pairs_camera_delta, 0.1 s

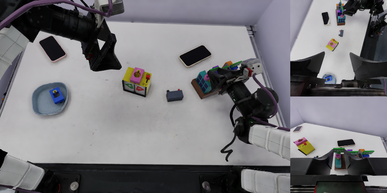R 253 -90 662, -38 -84 39, 92 -31 22, 39. L -82 -123 494, 77 8 63, 29 84 -46, 95. Camera 698, 3 -44 -90

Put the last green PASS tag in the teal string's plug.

R: position x=-3 y=+3 z=+4 rotation rx=-0.7 ry=-0.7 rz=-0.8 grip=-39 | L: position x=+0 y=+0 z=+0 rotation rx=-0.1 ry=-0.1 rz=+0.0 grip=-1
